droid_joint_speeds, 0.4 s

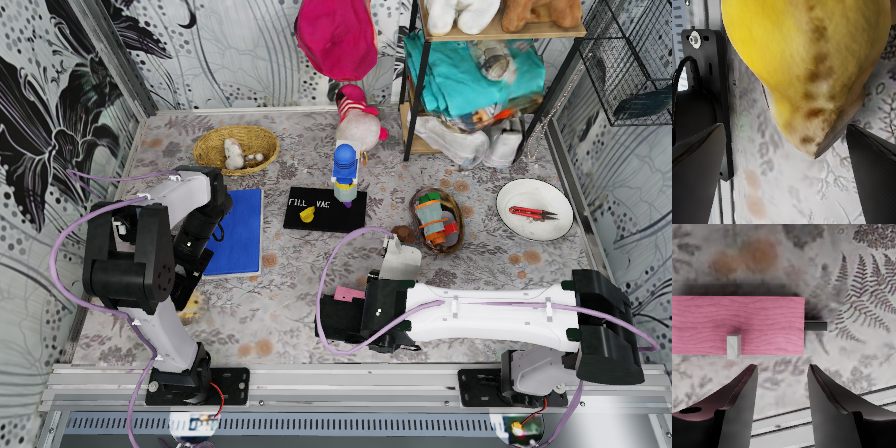R joints 80 90 69 -72 40 95, 126 -65 116, 63 -16 -76, -24 -97 0, 34. L joints -5 106 67 -90 -29 -96, 176 347 77, -50 55 -67, 82 3 -58, 81. Camera -117 6 852, 50 3 -86, 1 -100 -3

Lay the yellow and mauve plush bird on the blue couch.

[0.00, 0.00, 0.00, 0.00, 0.00, 0.00, 0.62, 0.06, 0.02, -0.14, 0.17, -0.03, 0.03, 0.17]
